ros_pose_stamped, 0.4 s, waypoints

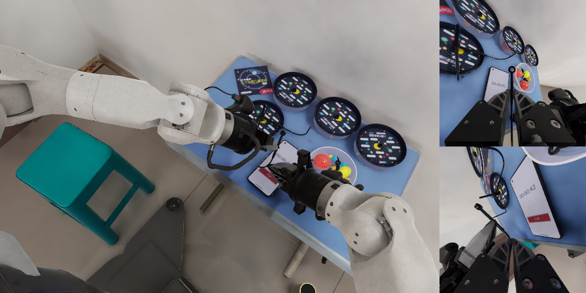R 439 -6 90, 13 85 -52, -44 -42 -79, 2. L 479 16 98, 52 -58 -63, -1 -74 68, 4. Camera 172 -86 709, 34 30 -89, 64 -77 -1
right_pose: {position: {x: 0.4390, y: -0.0057, z: 0.0897}, orientation: {x: -0.840, y: 0.230, z: 0.056, w: 0.488}}
right_gripper: {position: 0.0019}
left_pose: {position: {x: 0.4795, y: 0.0162, z: 0.0982}, orientation: {x: 0.896, y: 0.095, z: 0.254, w: 0.350}}
left_gripper: {position: 0.0042}

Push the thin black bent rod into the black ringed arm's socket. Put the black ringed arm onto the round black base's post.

right_pose: {position: {x: 0.4405, y: -0.0057, z: 0.0905}, orientation: {x: -0.840, y: 0.229, z: 0.054, w: 0.489}}
right_gripper: {position: 0.0164}
left_pose: {position: {x: 0.4787, y: 0.0150, z: 0.0988}, orientation: {x: 0.896, y: 0.093, z: 0.253, w: 0.352}}
left_gripper: {position: 0.0000}
